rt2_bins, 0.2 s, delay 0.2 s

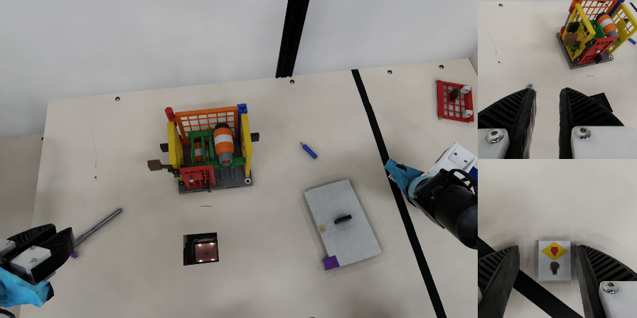R 303 -428 20, 31 -40 -86, -79 -62 0, 52. L 251 230 200, 64 -44 -63, -36 -89 27, 19. Camera 119 -21 686, 41 -5 -91, -13 -99 0

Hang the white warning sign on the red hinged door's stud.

0 128 128 127 128 128 128 124 128 128 128 128 128 128 202
